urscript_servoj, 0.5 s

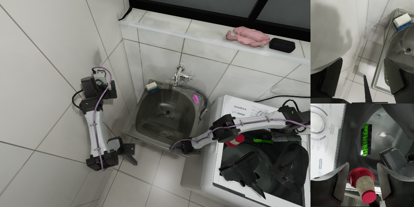R joints -85 107 121 -70 4 10, 30 -656 273, -2 -55 -83, -99 10 -5, 58. L joints 16 58 75 -50 14 9, 278 270 318, 85 -2 -53, -1 -100 1, 87. Camera -192 -15 985, 50 0 -87, 0 -100 0
servoj([-1.4908, 1.8735, 2.1132, -1.2278, 0.0658, 0.1771]) # right
rq_move(85) # right
servoj([0.2719, 1.0105, 1.3038, -0.8738, 0.2463, 0.1494]) # left
rq_move(0) # left

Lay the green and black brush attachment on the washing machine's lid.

servoj([-1.4846, 1.8730, 2.1080, -1.2381, 0.0670, 0.1760]) # right
rq_move(84) # right
